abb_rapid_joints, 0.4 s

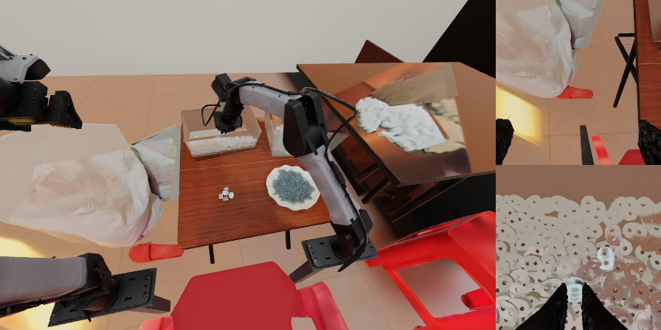R joints 29 145 133 -55 0 24, 507 -22 58, 33 20 -92, 12 -98 -16, 13. L joints 11 77 98 -85 7 11, 273 348 306, 44 -2 -90, -3 -100 1, 94. Camera -104 28 577, 62 -17 -77, -19 -98 7
T_ROB_R: MoveAbsJ [29.2,145.3,132.9,-54.8,-0.3,23.5], vmax, fine, tool0;
T_ROB_R: g_MoveTo 13.1;
T_ROB_L: MoveAbsJ [11.4,77.4,97.9,-84.9,6.7,11.2], vmax, fine, tool0;
T_ROB_L: g_MoveTo 94.0;

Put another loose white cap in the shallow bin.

T_ROB_R: MoveAbsJ [28.8,147.2,132.9,-51.7,-0.4,23.6], vmax, fine, tool0;
T_ROB_R: g_MoveTo 35.1;
